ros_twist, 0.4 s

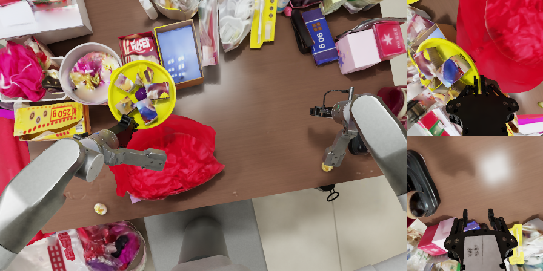R 388 -424 137, 9 0 -100, 32 95 3, 42. L 448 86 235, 24 -31 -92, -80 48 -37, 5. Camera 358 -74 1175, 4 -1 -100, -20 -98 0

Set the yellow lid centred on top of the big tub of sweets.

right_twist: {linear: {x: 0.000, y: 0.000, z: 0.000}, angular: {x: 0.00, y: 0.00, z: 0.00}}
right_gripper: {position: 0.042}
left_twist: {linear: {x: 0.069, y: 0.105, z: -0.015}, angular: {x: 0.00, y: 0.00, z: 0.00}}
left_gripper: {position: 0.000}
